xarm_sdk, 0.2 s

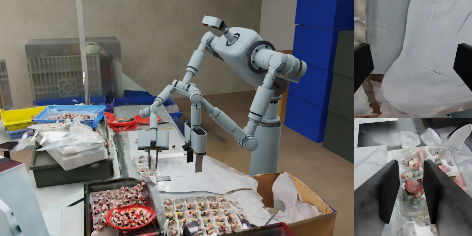R 591 212 55, 23 68 -70, 95 -32 1, 25. L 456 407 134, 1 -1 -100, 1 -100 1, 88. Camera 999 1680 857, -32 -88 -34, -94 34 0
right.set_servo_cartesian([591.2, 211.6, 55.4, 179.5, -45.6, 71.8])
right.set_gripper_position(244)
left.set_servo_cartesian([455.8, 407.4, 134.0, 179.4, -0.6, 0.6])
left.set_gripper_position(848)

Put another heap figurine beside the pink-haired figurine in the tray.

right.set_servo_cartesian([590.5, 209.6, 51.1, 179.5, -45.4, 71.7])
right.set_gripper_position(299)
left.set_servo_cartesian([456.1, 407.2, 134.0, 179.4, -0.7, 0.6])
left.set_gripper_position(846)
